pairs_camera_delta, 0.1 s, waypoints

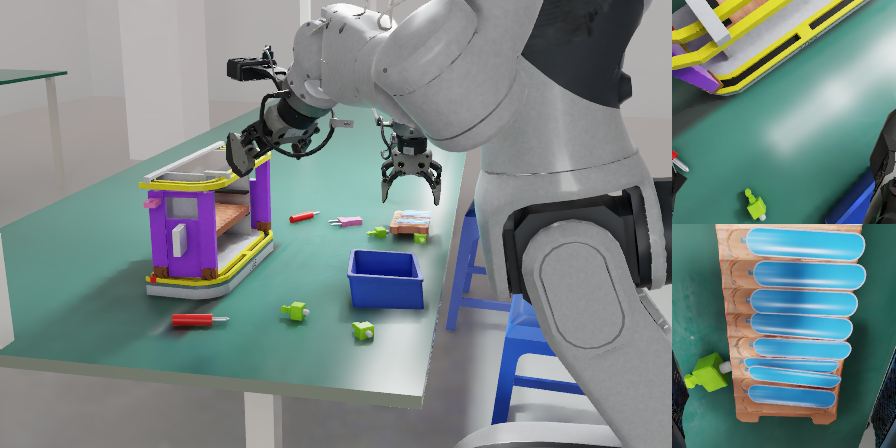R 149 -43 1512, 2 90 44, 99 4 -12, 100. L -107 -97 1144, -46 51 73, 76 -19 62, 102. Camera 452, 0 -96 -29

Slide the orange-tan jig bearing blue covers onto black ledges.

R: position x=+0 y=+12 z=+7 rotation rx=+0.3 ry=+0.5 rz=-0.6 grip=+1 | L: position x=+0 y=+0 z=+0 rotation rx=+0.1 ry=+0.0 rz=+0.0
